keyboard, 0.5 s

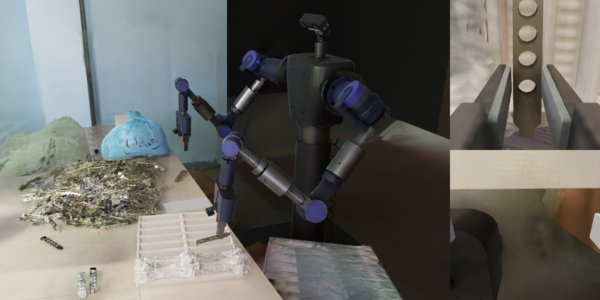R -213 782 2209, -2 100 -2, -33 1 94, 89. L -17 793 1350, -11 99 -1, -17 -1 99, 19. Camera 879, 0 34 94, 100 0 0

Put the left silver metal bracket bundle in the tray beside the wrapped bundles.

L> a11 f17 s4 x19
